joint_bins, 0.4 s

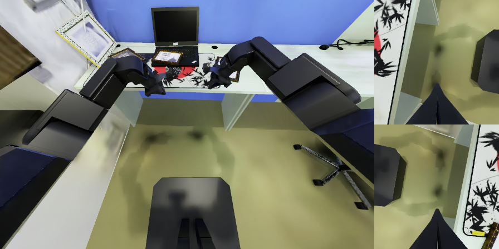R joints -61 19 49 -52 -34 77 50, 656 -90 108, 5 45 -89, 98 15 13, 0. L joints 46 -29 -38 77 45 -56 -71, 618 140 109, 23 -40 -89, -97 -15 -18, 0. Torso joints 80. Base. Camera 219 25 494, 50 1 -86, 0 -100 -1

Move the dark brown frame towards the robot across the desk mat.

128 128 128 128 128 128 128 0 128 128 128 128 128 128 128 0 128 144 124 133
